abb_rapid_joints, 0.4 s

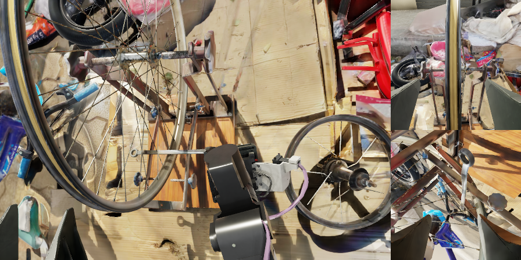R joints 18 98 118 -75 -5 101, 374 -54 300, 52 26 -81, -83 -7 -56, 60. L joints -55 86 140 -32 -52 20, 264 100 624, 97 -1 24, 0 -100 -3, 84. Camera 304 -209 958, 20 29 -94, 5 -96 -28
T_ROB_R: MoveAbsJ [18.3,97.7,117.9,-74.5,-5.2,101.0], vmax, fine, tool0;
T_ROB_R: g_MoveTo 60.4;
T_ROB_L: MoveAbsJ [-54.7,85.5,140.5,-32.2,-52.2,20.4], vmax, fine, tool0;
T_ROB_L: g_MoveTo 84.0;

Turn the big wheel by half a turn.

T_ROB_R: MoveAbsJ [18.1,97.0,117.2,-74.5,-5.3,100.8], vmax, fine, tool0;
T_ROB_R: g_MoveTo 60.2;
T_ROB_L: g_MoveTo 85.1;
